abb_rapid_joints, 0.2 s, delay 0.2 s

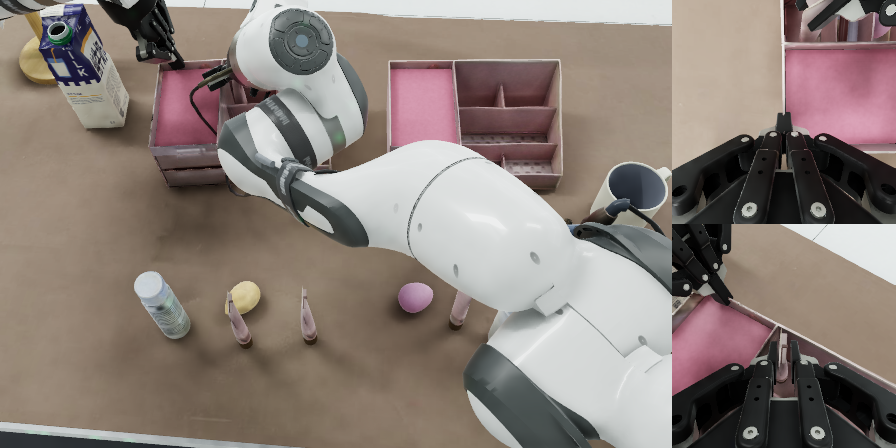R joints 52 58 -15 -55 10 157 4, 686 245 124, 56 43 -71, 61 -79 0, 15. L joints 7 29 -14 -87 -9 117 85, 702 346 114, 3 -26 -97, -99 -12 0, 3. Camera -5 -3 863, 50 8 -86, 9 -99 -4
T_ROB_R: MoveAbsJ [51.7,58.4,-15.1,-55.4,10.3,156.6,4.4], vmax, fine, tool0;
T_ROB_R: g_MoveTo 14.8;
T_ROB_L: MoveAbsJ [7.4,28.8,-14.2,-87.2,-9.4,117.4,85.3], vmax, fine, tool0;
T_ROB_L: g_MoveTo 2.9;

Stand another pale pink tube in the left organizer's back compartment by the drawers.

T_ROB_R: MoveAbsJ [51.9,57.9,-15.1,-56.5,10.3,157.2,4.4], vmax, fine, tool0;
T_ROB_R: g_MoveTo 25.1;
T_ROB_L: g_MoveTo 0.1;
